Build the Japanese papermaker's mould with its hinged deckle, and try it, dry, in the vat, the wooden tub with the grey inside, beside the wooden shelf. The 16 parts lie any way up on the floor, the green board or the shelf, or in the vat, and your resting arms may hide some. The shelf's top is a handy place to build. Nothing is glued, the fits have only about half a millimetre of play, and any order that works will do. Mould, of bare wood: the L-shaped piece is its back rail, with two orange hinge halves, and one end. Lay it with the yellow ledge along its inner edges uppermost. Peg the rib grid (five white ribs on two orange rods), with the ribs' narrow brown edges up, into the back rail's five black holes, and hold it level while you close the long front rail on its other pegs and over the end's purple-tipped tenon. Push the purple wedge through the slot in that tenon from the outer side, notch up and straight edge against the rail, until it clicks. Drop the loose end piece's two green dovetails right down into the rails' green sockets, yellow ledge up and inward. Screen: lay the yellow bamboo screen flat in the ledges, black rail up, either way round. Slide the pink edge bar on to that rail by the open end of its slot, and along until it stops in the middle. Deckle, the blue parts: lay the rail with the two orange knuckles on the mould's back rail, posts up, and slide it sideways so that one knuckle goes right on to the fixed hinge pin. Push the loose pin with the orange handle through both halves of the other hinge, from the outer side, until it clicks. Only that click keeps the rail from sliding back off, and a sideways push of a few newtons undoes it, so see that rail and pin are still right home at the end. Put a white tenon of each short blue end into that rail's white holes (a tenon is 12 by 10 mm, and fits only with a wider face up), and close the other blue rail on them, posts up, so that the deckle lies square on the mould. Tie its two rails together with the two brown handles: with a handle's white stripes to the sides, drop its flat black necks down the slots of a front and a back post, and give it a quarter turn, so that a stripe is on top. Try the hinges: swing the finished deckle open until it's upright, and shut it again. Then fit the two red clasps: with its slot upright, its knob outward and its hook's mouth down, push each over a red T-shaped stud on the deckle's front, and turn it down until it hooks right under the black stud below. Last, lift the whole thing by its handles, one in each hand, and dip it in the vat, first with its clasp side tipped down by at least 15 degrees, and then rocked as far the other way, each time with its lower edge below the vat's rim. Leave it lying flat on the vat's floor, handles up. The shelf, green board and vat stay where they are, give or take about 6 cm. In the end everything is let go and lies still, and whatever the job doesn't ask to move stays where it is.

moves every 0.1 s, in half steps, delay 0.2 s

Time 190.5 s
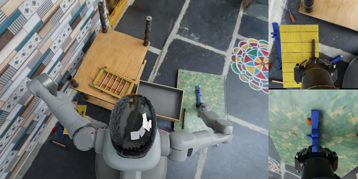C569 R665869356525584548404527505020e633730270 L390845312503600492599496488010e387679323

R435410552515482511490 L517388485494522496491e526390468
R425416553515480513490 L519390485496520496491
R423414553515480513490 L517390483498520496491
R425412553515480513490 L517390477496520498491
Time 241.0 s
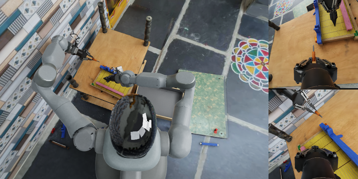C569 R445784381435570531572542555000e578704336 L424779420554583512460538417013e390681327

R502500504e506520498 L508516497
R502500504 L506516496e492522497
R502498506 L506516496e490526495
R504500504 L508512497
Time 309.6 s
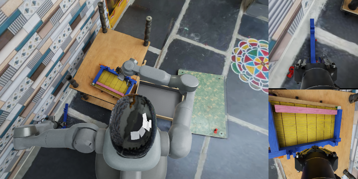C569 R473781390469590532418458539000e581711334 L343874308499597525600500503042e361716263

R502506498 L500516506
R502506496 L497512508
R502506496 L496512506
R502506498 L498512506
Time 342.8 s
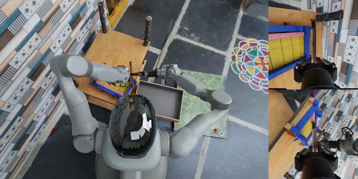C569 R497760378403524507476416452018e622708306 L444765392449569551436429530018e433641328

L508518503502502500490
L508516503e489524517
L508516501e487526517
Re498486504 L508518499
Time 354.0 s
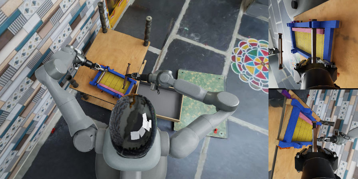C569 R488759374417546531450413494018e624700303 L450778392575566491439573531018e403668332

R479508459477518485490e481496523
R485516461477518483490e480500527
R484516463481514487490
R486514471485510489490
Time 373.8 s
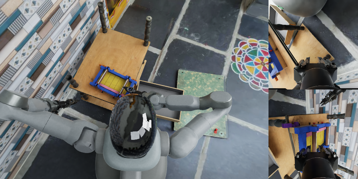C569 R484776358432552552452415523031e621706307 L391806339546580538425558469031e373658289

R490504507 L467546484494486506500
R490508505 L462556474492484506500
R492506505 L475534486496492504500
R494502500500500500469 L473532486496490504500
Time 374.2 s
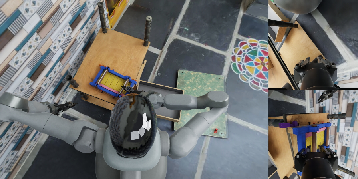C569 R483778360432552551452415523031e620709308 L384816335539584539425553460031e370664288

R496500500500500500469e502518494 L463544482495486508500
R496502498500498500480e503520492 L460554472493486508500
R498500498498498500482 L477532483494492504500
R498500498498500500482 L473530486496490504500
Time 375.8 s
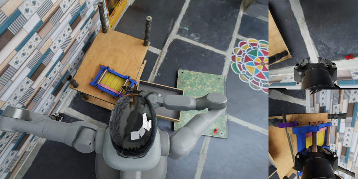C569 R482778360432553552452416523019e620714307 L354847316507595531437528428031e362686280

L458530471493486508500
L454536463491484509500
L469522480496490506500
L469518478494490506500
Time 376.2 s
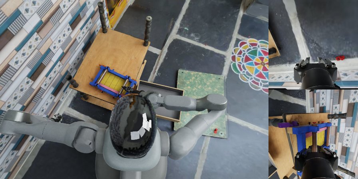C569 R482778360432553552452416523019e620716306 L347853311500596527441522422031e361691277

L458522465493486508500
Re501514492 L451526459493484510500
Re503516492 L468518472494490506500
L468510470492490506500
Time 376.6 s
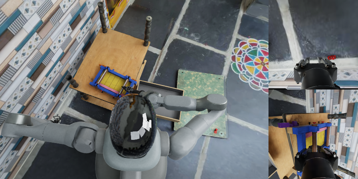C569 R482778360432553551451416523019e620716306 L337858304490597522449514415031e360695274

L460508464493488508500
L462510466493488508500
L470510468494490506500
L483504485498494504500
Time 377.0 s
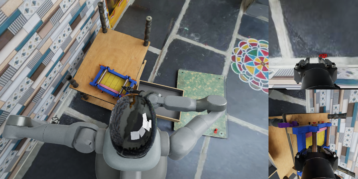C569 R482778360432553551452416523019e621718305 L330860297483597515455506411031e360698273

L485502485496494502500
Re501514492 L485500483496494502500
Re503516490 L487500487498496502500
L491500487498496502500
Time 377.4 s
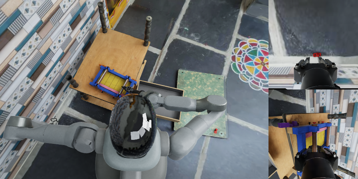C569 R482778360432553551451416523019e621718305 L326861293480597512459503409031e360699272

L491500489498496502500
L491500489498496502500
L491500489498496502500
L493502488
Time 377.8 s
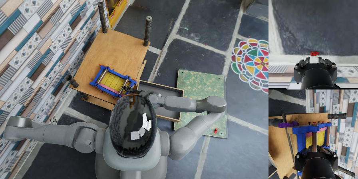C569 R482778360432553551452416523019e621720304 L323861291478597510461501408031e360699272

L497502492
Re502510494
Re502510494
hold
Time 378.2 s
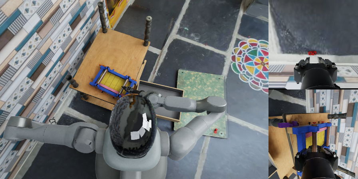C569 R482778360432553551451416523019e621720304 L322861289477597509463500407031e360700272

hold
hold
R502494502494500504490
R502486504490500507490
R504482506488500507490
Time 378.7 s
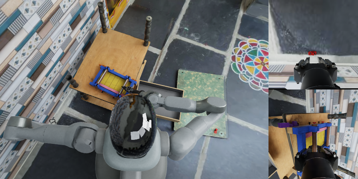C569 R482778360432553551452415523019e621721303 L322861289477597509463500407031e360700272

R505480510485500509490
R509476517483502509490
R511474521483502509490
R512472523481502511490
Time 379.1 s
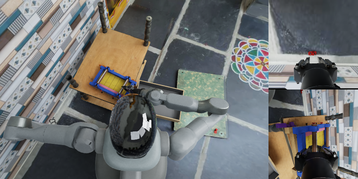C569 R482775360428554543457416534019e623720301 L322861289477597509463500407031e360700272

R514472525479504511490
R514470529477504512490
R516470531477502514490e504504494
R516472535475504514490e502508494
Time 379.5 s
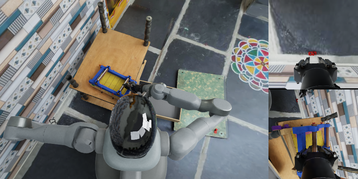C569 R484770362423555533464420549019e624719300 L322861289477597509463500407031e360700272

R516472537473504514490
R517472539473504514490
R517474541473504516490
R519476543471504516490
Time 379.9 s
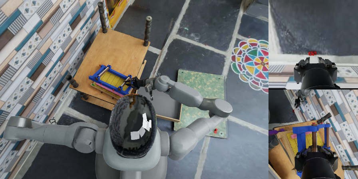C569 R486765366417552522472429565019e624719299 L322861289477597509463500407031e360700272

R519478545471504514490
R519480547471504514490
R519482547471504516490
R519486549471504516490e479522517
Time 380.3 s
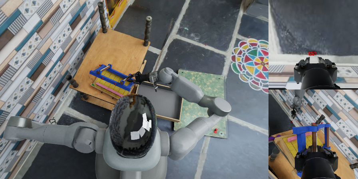C569 R488762370413547512479441578019e623720301 L322861289477597509463500407031e360700272

R519488549471504514490e477524519
R519490549471504514490
R519492547471504514490
R519496545473504514490
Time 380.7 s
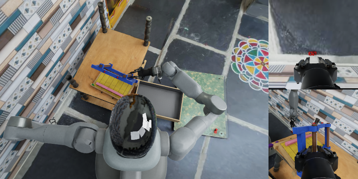C569 R492759377407537501485461591019e618724305 L322861289477597509463500407031e360700272

R519498545473504514490
R517500543475504512490
R517500541475504512490
R516502537477504512490
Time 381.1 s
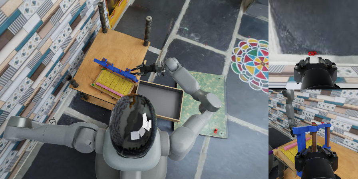C569 R495759383404527494488478597019e613727309 L322861289477597509463500407031e360700272

R514504535481504509490
R510502527488504505490
R510502523490504503490
R509502521486504505490
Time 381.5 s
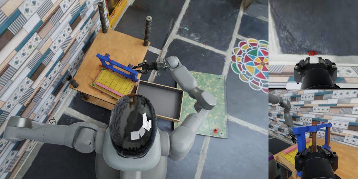C569 R497760387402520491489490599019e609730312 L322861289477597509463500407031e360700272

R509502521486504505490
R509504521488502505490
R509504521488502505490
R507502518490502503490
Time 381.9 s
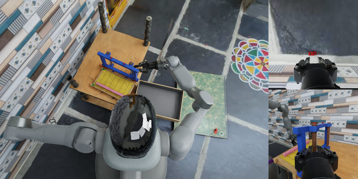C569 R498760389402515490490498599019e606731314 L322861289477597509463500407031e360700272

R505500512
R505500510
R505500510
R505500508
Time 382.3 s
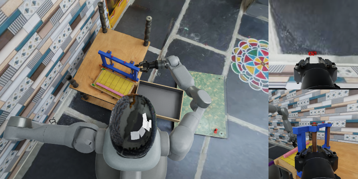C569 R498761391401513490490502599019e604732315 L322861289477597509463500407031e360700272

R505500508
R505500508
R505500508
R505500508
R505498508
R505498508
R502498506
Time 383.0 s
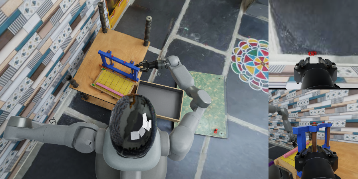C569 R498761391401513490490503599019e604732315 L322861289477597509463500407031e360700272

R502498506
R502498504
R502498504
R502498504
R502498504
R502498504
R502498504
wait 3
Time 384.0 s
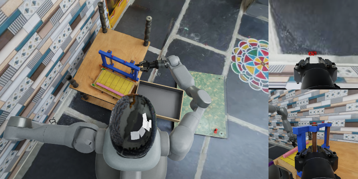C569 R499761392401514490491503600019e604732315 L322861289477597509463500407031e360700272

hold
R496496494506500498490
R493494490512500495490
R493494482516500493490
R491494479518500493490
R490494475519498491490
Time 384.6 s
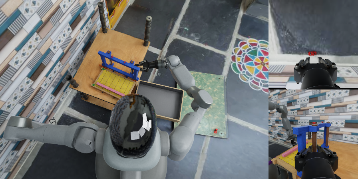C569 R498760391402517492492497600019e606731314 L322861289477597509463500407031e360700272

R488494473521498489490
R488494471523498488490
R488496467523498488490
R486498465525498488490
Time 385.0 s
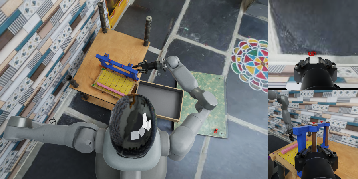C569 R496759387404526496491481598019e612728311 L322861289477597509463500407031e360700272

R486500465527498486490
R484502463527498486490
R483502461527498486490
R483504461529498486490
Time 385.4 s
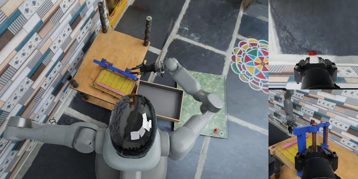C569 R494759382406535501489465593019e616725307 L322861289477597509463500407031e360700272

R483506459529496484490
R483510459529498484490
R481512461531498484490e515502477
R483514461531498484490e513506479
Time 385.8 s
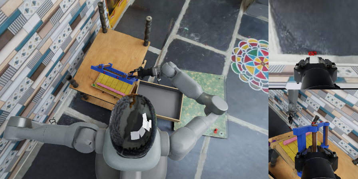C569 R490761376411545511483445582019e621722303 L322861289477597509463500407031e360700272

R481514461529498486490
R484516463529498486490
R484518463529498486490
R484520465529498486490
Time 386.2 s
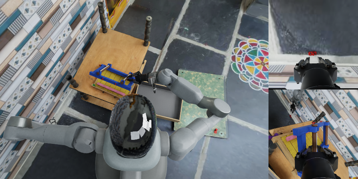C569 R488764370417552522475430567019e623722299 L322861289477597509463500407031e360700272

R484522465527498486490
R484522467527498486490
R484522469525496488490
R484522471523496488490e496520496
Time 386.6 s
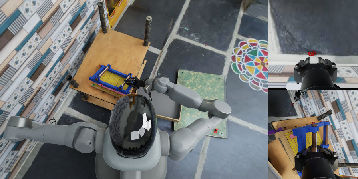C569 R486768367423554533467422553019e624722298 L322861289477597509463500407031e360700272

R484522473523498488490e494522496
R484520475521498491490
R485518477518498493490
R487510481512498495490
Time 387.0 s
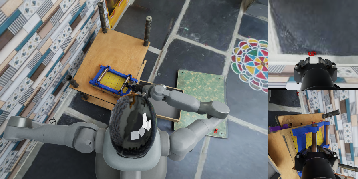C569 R485773364428555543459417538019e624725297 L322861289477597509463500407031e360700272

R487508483510496495490
R489510483512496495490
R487510483510498497490
R487510483510498497490
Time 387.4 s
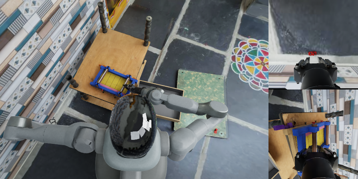C569 R484776362431554549454416528019e623726298 L322861289477597509463500407031e360700272

R487512483512498495490
R489506485506498498490
R489502485
R489500487
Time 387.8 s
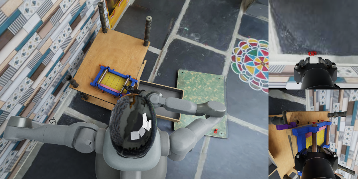C569 R484778362433552553452415522019e622727298 L322861289477597509463500407031e360700272

R489500487
R489500487
R489500487
R489500487
R491500489
R495500490
R498500494
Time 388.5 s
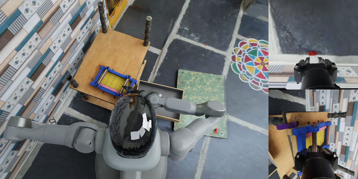C569 R483778361433552552452415522019e622727299 L322861289477597509463500407031e360700272

R498500496
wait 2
R504502498
R506504498
R506504498500500500514
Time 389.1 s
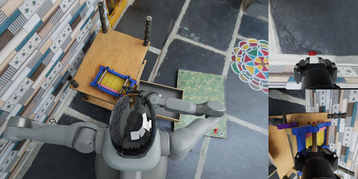C569 R483778360432552552452415522019e622728299 L322861289477597509463500407031e360700272

R506504500500500498514
R506504500500500498512
R508506505
R508504505
